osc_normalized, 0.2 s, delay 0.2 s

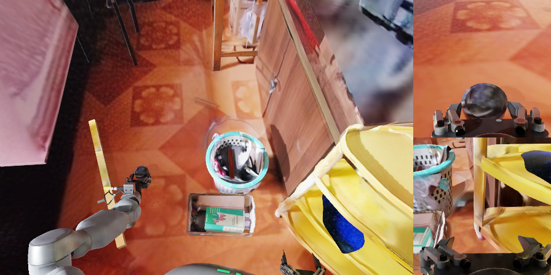R 307 -210 242, 82 13 -56, 15 -99 -1, 97. L 521 492 38, 75 23 -62, 28 -96 -2, 68. Camera 108 66 1246, 49 12 -86, 24 -97 0

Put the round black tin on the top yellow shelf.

[0.000, 0.000, 0.000, 0.000, 0.000, 0.000, -1.00, 0.155, -0.169, 0.167, -0.029, 0.007, -0.135, 0.45]
